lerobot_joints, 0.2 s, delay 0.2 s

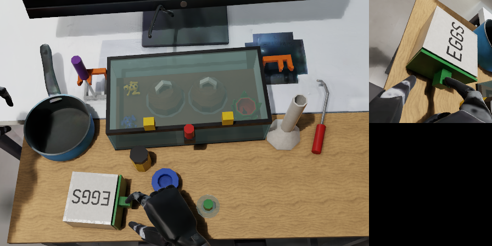R joints -1 5 39 -14 -64 9 8, 315 132 55, 23 75 -62, 86 14 49, 39, tips 16 89 172, 17 143 187, 0 93 117, -19 97 120, -36 103 117. L joints -32 55 -2 -5 33 4 -52, 484 358 180, 18 -25 -95, 98 -8 20, 39, tips -4 90 165, -3 147 176, 10 97 112, 24 100 112, 41 104 109. Camera 148 -4 874, 40 2 -91, -2 -100 -4
{"right_j1.pos": -0.6, "right_j2.pos": 5.4, "right_j3.pos": 38.7, "right_j4.pos": -13.6, "right_j5.pos": -64.4, "right_j6.pos": 9.0, "right_j7.pos": 7.7, "right_grip.pos": 40, "right_thumb_x.pos": 16.4, "right_thumb_y.pos": 88.9, "right_thumb_z.pos": 172.3, "right_index_x.pos": 16.8, "right_index_y.pos": 143.3, "right_index_z.pos": 186.8, "right_middle_x.pos": 0.0, "right_middle_y.pos": 92.6, "right_middle_z.pos": 117.0, "right_ring_x.pos": -18.6, "right_ring_y.pos": 97.1, "right_ring_z.pos": 119.6, "right_little_x.pos": -35.9, "right_little_y.pos": 103.2, "right_little_z.pos": 116.6, "left_j1.pos": -31.5, "left_j2.pos": 55.2, "left_j3.pos": -2.2, "left_j4.pos": -5.4, "left_j5.pos": 33.3, "left_j6.pos": 4.1, "left_j7.pos": -51.9, "left_grip.pos": 40, "left_thumb_x.pos": -3.9, "left_thumb_y.pos": 89.8, "left_thumb_z.pos": 164.7, "left_index_x.pos": -2.9, "left_index_y.pos": 146.7, "left_index_z.pos": 176.1, "left_middle_x.pos": 9.7, "left_middle_y.pos": 96.6, "left_middle_z.pos": 112.5, "left_ring_x.pos": 24.4, "left_ring_y.pos": 100.2, "left_ring_z.pos": 112.1, "left_little_x.pos": 41.2, "left_little_y.pos": 103.9, "left_little_z.pos": 108.6}

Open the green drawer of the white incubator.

{"right_j1.pos": -1.6, "right_j2.pos": 6.5, "right_j3.pos": 38.9, "right_j4.pos": -8.9, "right_j5.pos": -64.4, "right_j6.pos": 7.4, "right_j7.pos": 4.6, "right_grip.pos": 37, "right_thumb_x.pos": 16.3, "right_thumb_y.pos": 88.8, "right_thumb_z.pos": 172.4, "right_index_x.pos": 16.8, "right_index_y.pos": 143.3, "right_index_z.pos": 186.8, "right_middle_x.pos": 0.0, "right_middle_y.pos": 92.6, "right_middle_z.pos": 117.0, "right_ring_x.pos": -18.6, "right_ring_y.pos": 97.1, "right_ring_z.pos": 119.6, "right_little_x.pos": -35.9, "right_little_y.pos": 103.2, "right_little_z.pos": 116.6, "left_j1.pos": -31.5, "left_j2.pos": 55.2, "left_j3.pos": -2.2, "left_j4.pos": -5.4, "left_j5.pos": 33.3, "left_j6.pos": 4.1, "left_j7.pos": -51.9, "left_grip.pos": 39, "left_thumb_x.pos": -3.9, "left_thumb_y.pos": 89.7, "left_thumb_z.pos": 164.7, "left_index_x.pos": -2.9, "left_index_y.pos": 146.8, "left_index_z.pos": 176.1, "left_middle_x.pos": 9.7, "left_middle_y.pos": 96.6, "left_middle_z.pos": 112.5, "left_ring_x.pos": 24.4, "left_ring_y.pos": 100.2, "left_ring_z.pos": 112.1, "left_little_x.pos": 41.2, "left_little_y.pos": 103.9, "left_little_z.pos": 108.6}
